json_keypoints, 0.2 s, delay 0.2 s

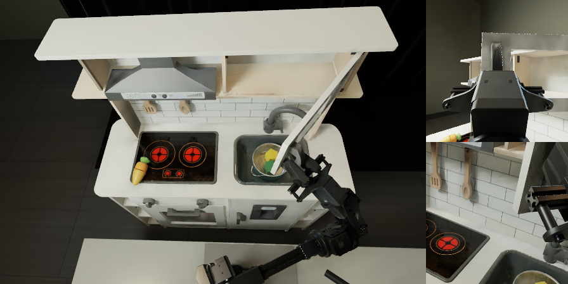R 197 -128 372, 65 63 42, 69 -72 2, 15. Camera 0 -1 797, 50 5 -86, -1 -100 -7
{"arm": {"points": [119.7, -204.0, 321.0, 185.3, -115.4, 371.4, 209.2, -140.4, 372.2]}}

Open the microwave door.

{"arm": {"points": [115.8, -204.9, 320.6, 183.4, -118.1, 371.1, 204.8, -140.9, 372.0]}}
